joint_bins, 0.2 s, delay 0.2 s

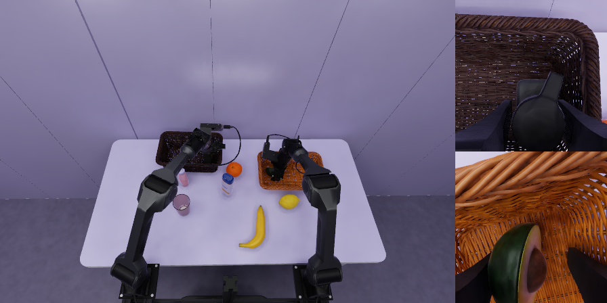R joints 7 131 -97 7 56 -75, 454 -223 25, 3 13 -99, 97 -24 -1, 74. L joints -26 137 -118 11 53 -32, 522 88 98, 38 -1 -92, -1 -100 0, 49. Camera -135 17 1057, 56 -2 -83, 0 -100 2

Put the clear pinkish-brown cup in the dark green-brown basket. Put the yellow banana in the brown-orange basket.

128 128 128 128 128 128 190 128 128 127 128 129 128 134
